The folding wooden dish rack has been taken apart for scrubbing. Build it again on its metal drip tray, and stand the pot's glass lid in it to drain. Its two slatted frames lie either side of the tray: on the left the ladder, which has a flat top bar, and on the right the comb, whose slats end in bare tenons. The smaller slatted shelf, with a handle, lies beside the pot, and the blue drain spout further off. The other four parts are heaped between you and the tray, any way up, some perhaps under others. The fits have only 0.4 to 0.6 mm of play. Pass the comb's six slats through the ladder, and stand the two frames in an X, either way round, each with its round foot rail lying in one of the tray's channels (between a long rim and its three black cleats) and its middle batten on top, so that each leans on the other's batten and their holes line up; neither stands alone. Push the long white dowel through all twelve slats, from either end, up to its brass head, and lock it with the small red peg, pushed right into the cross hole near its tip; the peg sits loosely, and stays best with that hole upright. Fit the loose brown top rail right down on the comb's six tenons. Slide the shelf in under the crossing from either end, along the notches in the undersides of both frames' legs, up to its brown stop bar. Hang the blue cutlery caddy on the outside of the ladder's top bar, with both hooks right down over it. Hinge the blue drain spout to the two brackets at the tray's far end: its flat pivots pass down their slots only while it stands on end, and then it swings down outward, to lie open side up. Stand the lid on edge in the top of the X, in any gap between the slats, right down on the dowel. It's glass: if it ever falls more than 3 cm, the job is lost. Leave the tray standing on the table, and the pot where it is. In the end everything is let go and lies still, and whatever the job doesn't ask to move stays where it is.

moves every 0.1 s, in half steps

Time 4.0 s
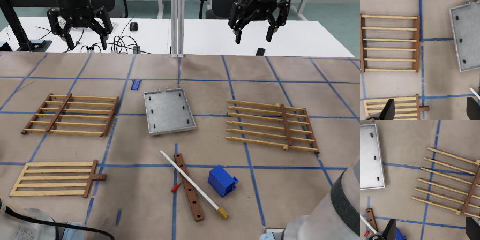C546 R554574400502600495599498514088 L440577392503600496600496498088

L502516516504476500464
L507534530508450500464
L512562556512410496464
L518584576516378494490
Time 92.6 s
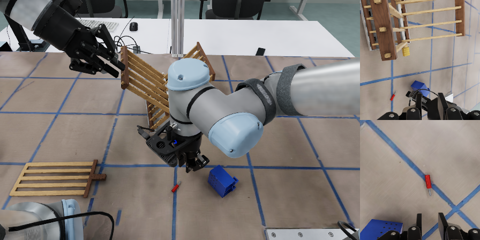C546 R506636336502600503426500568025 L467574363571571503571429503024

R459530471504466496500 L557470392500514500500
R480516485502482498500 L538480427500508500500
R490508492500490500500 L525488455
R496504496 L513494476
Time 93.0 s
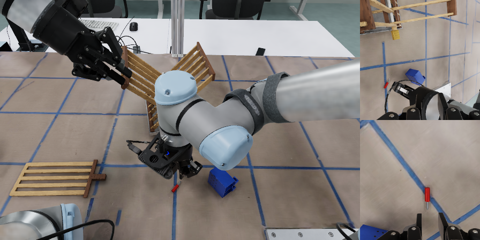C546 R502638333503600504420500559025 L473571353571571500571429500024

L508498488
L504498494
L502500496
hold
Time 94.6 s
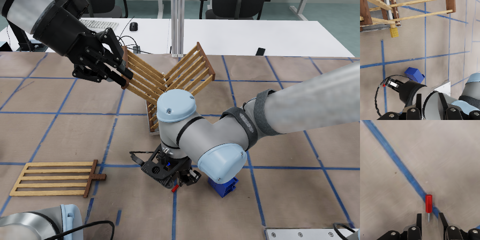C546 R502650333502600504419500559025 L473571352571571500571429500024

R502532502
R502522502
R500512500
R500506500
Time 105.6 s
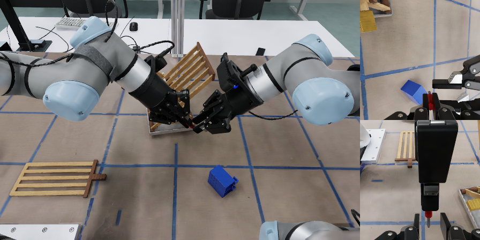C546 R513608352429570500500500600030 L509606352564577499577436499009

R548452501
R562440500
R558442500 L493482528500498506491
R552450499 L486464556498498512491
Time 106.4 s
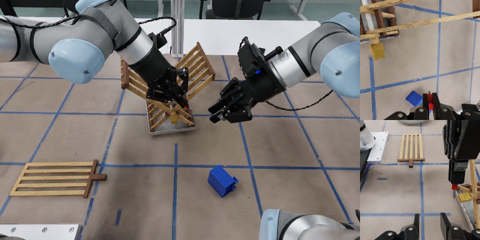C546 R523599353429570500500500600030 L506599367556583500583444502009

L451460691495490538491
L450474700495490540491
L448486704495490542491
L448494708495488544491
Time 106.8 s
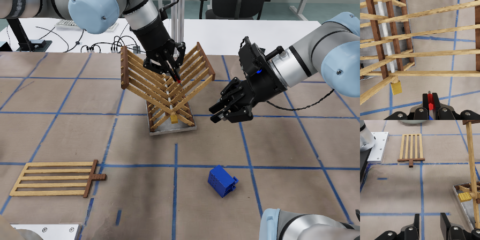C546 R523599353429570500500500600030 L500594390541591500591459506009

L446500708495488544491
L446506710497488546491
L446510708497486546491
L446516708497486546491
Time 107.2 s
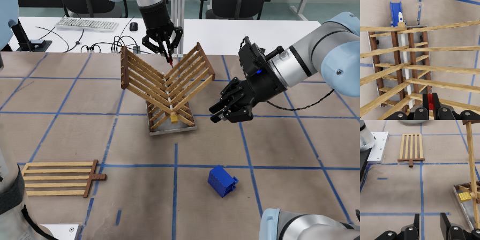C546 R523599353429570501500500600030 L494594415523597501597477511009

L448534702497488544491
L452552695497488540491
L457572669499492532491
L464586645499492526491
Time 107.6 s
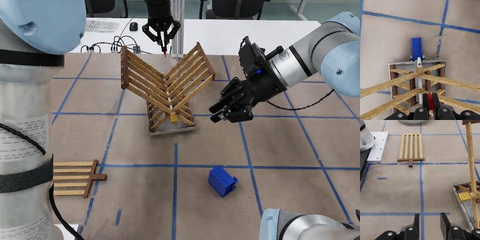C546 R523599353429570501500499600030 L489598436508600501598492516009

L475594593499496518491
L485598546500496512491
L494592506500498508491
L501586482
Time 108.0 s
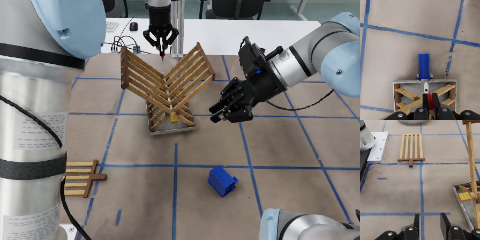C546 R523599353429570500500500600030 L486610446501600501598499518009

L505574470
L505560468
L503538476
L502522484
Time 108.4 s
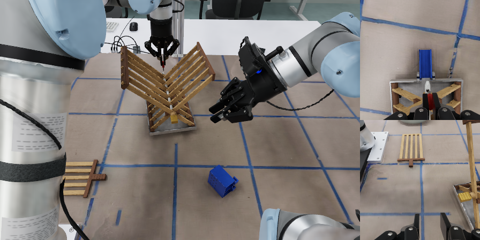C546 R523599353429570500500500600030 L486617443500600501598500518009

L502512492
L502506496
hold
hold
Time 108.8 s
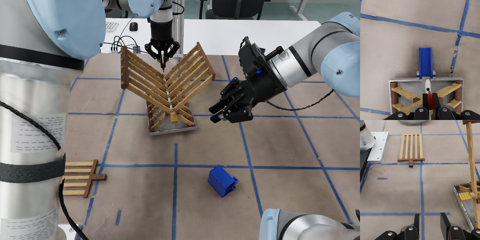C546 R523599353429570500500500600030 L486619442500600501598500518009

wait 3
L498500502
L496504502
L494504502
L496504502
L496508502
L496512500
L498518500
L498522500
L498524500
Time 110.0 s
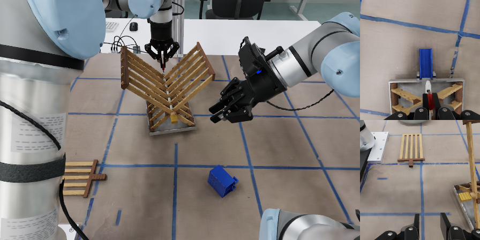C546 R523599353429570500500500600030 L486619442500600501598500518009

L498524500
L498524500
L498524500
L498528498
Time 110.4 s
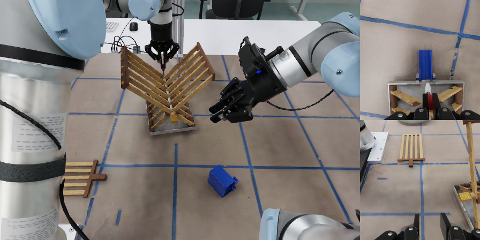C546 R523599353429570500500500600030 L486620443500600502598500518009

L500500500500500500491
L500500500
L500498498
hold
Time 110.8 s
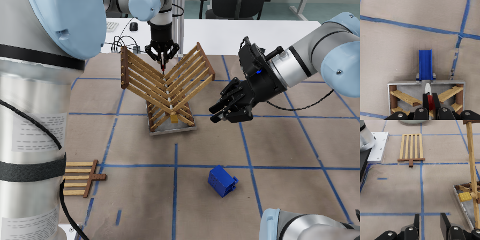C546 R523599353429570500500500600030 L486620443500600502598500518009

L500496502
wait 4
L500498500
L500496498
L500496496506500502491
L500496494510500502491
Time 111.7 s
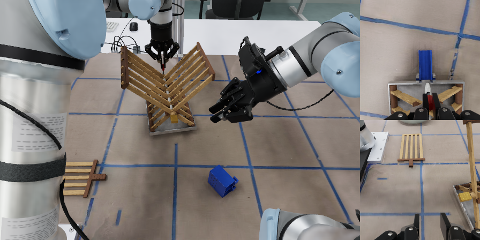C546 R523599353429570500500500600030 L486620443500600502598500518009

L500496494510500502491
L500496494508500502491
L500498496
hold
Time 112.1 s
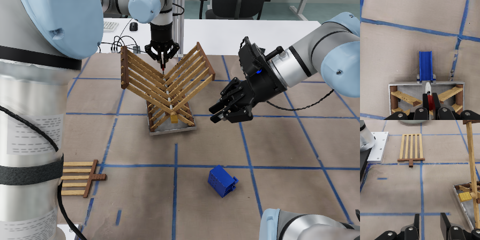C546 R523599353429570500500500600030 L486619442499600506598500518009

L500502498
L500506500
L500510500
L500514500
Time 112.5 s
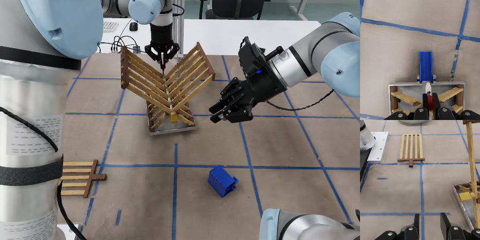C546 R523599353429570500500500600030 L486620442499600506598500518009

L500516500
L500520500
L500522500
L500522500
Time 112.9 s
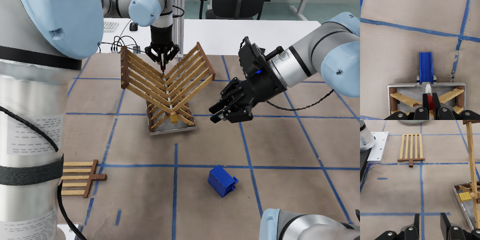C546 R523599353429570500500500600030 L486621442499600507598500518009

L500522500
L500522498
L500518498
L500514498
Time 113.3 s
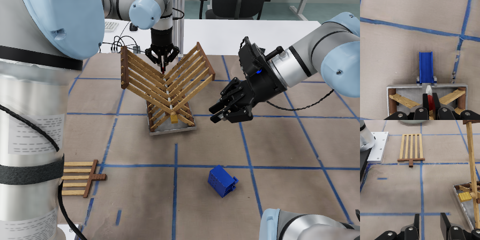C546 R523599353429570500500500600030 L486623442499600507598500518009

L500512500
L500508500
L500506500
L500504500
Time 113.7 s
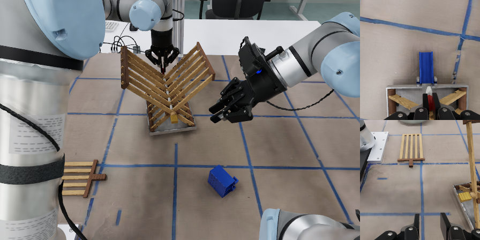C546 R523599353429570500500500600030 L486624442499600507598500518009

hold
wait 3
R504518486505492482540 L500502500498500500515
R507538472511482462540 L500500500498500500515
R511564454520470437540 L500500500498500500515
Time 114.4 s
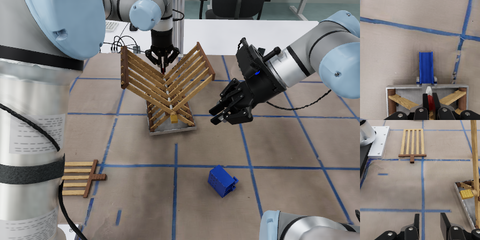C546 R523600352432573500499499600030 L486624442499600507598500518009

R516584440526460419540 L500500500498500500515
R520596433529454407540 L500496500500500500511
R522602429533450401529 L500494502
R524604429535448399515 L500466506
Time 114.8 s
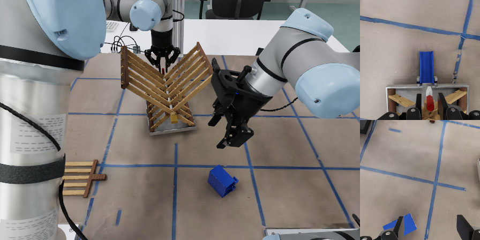C546 R525612343465594499477492597073 L486625442499600506598500518024

R524604429535446397514 L500440512
R524600431535448399508 L501406518
R522596433533450403500 L501382522
R518578445530458419500 L499386522
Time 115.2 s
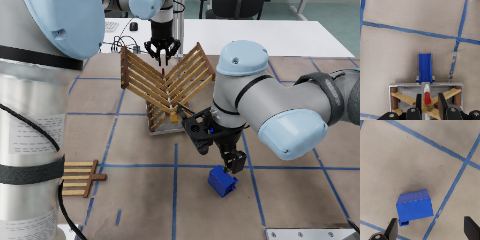C546 R528625334506599509453495588085 L486616444499600506598500518024

R515562456524464433500 L499398518
R509540470517476456500 L498426512
R505524480511484472500 L498452508
R504514488506492486500 L498472504
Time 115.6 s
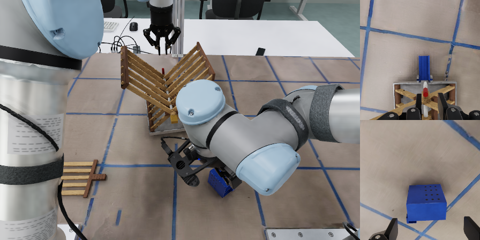C546 R529630330526595519442499582085 L486606446499600506598500518024

R502508494504496492500 L498484502
R502504496 L500492500
L500498500
hold
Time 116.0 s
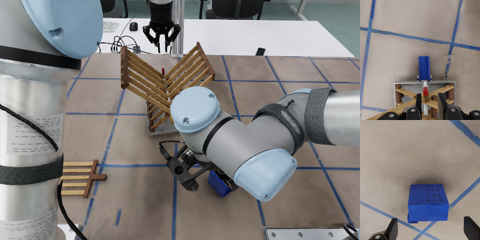C546 R530631330528594520441500581085 L486604446499600506598500518024

hold
L500504500
L500504500
L500504500
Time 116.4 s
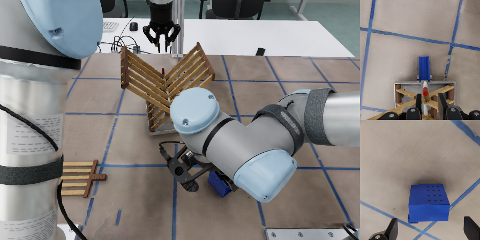C546 R530631330528594520441500581085 L486605446499600506598500518024

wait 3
R506522506
R512546512
R516560514
R520568515
R518562513
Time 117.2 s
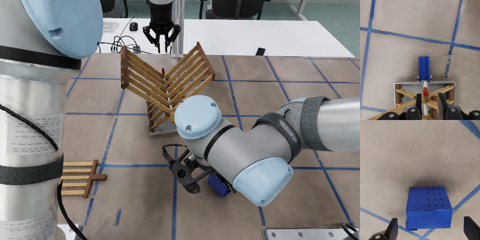C546 R531637331528594520441500581085 L486605446499600506598500518024

R518556511
R514548510
R514542508
R510530506
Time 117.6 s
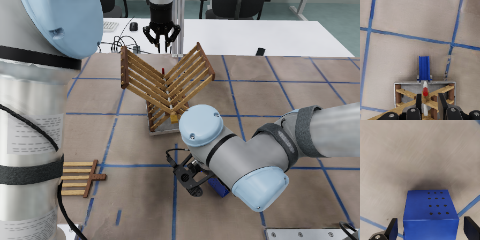C546 R533643332528594520441500581085 L486605446499600506598500518024

R506520504
R504512502
R502506502
R502504500500500500460
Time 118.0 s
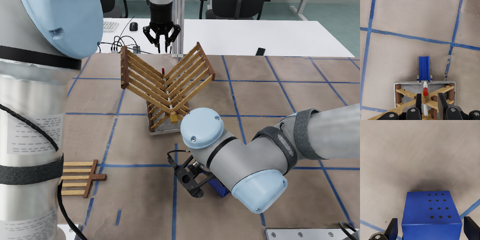C546 R534645333528594520441500581085 L486605446499600506598500518024

R502502500500500500460
R500502500500500500460
hold
R500500500500500500460
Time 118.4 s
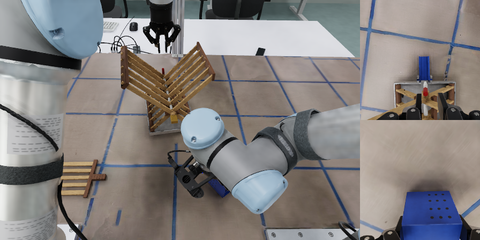C546 R534645333528594520441500581067 L486605446499600506598500518024

R500500500498500500460
R500500500498500500460
R500500500498500500460
hold
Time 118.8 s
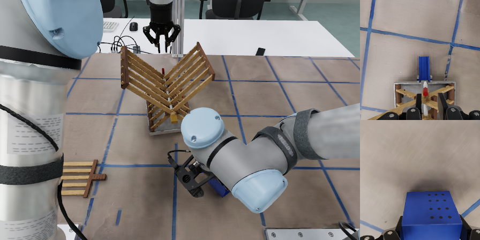C546 R534645333528594520441500581067 L486605446499600506598500518024

hold
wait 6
R500474498
R500448498
R500420500
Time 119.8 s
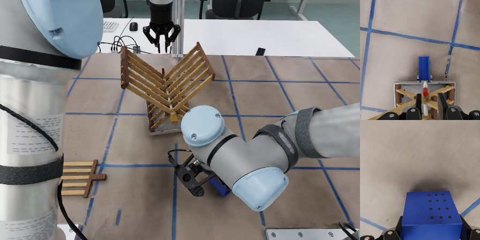C546 R534643333528594519441501581067 L486605446499600506598500518024

R498398502
R498382506504504504490
R498372510506508506490
R499348520514518512490
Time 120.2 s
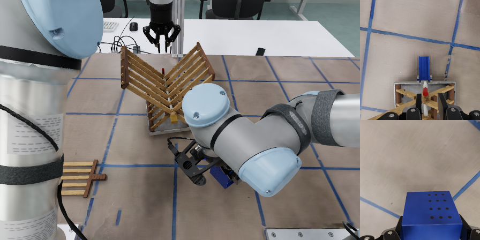C546 R534630333527594520443499582067 L486605446499600506598500518024

R499326530521526517490
R499308538525534523490
R501296542529540525490
R501290544529542527490
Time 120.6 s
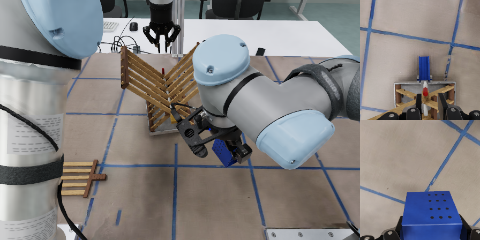C546 R534609338523594526454487588067 L486605446499600506598500518024

R501286546531544527490
R501296550531546533490
R502306554531550537490
R502332566533560549490
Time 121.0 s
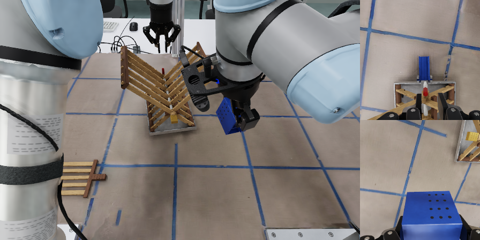C546 R534587343517593533471473592067 L486605446499600506598500518024

R502352578534568559490
R503386594538580577490
R503412608541588591490
R503436620543596603490
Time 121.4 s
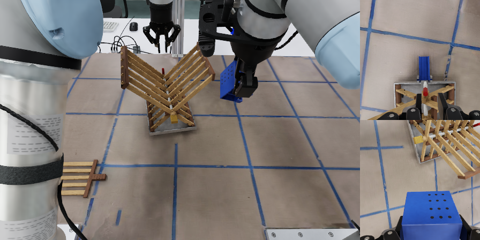C546 R534570355502589545514455588067 L486605446499600506598500518024

R504454628543600611490
R504466632539602617490
R504472632535600621490
R504480630526594627490
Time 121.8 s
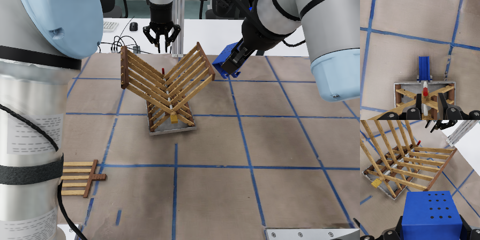C546 R534566371485577563568462563067 L486605446499600506598500518024

R504486628518586634490
R504494624508576642490
R503498620502566648490
R503502618496558652490
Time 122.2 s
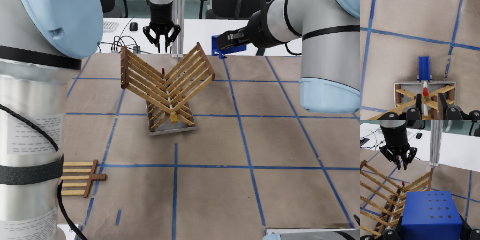C546 R534565384471561574593501536067 L486605446499600506598500518024

R505504616494552656490
R505508614492548658490
R505510612492546658490
R505532608492538650490
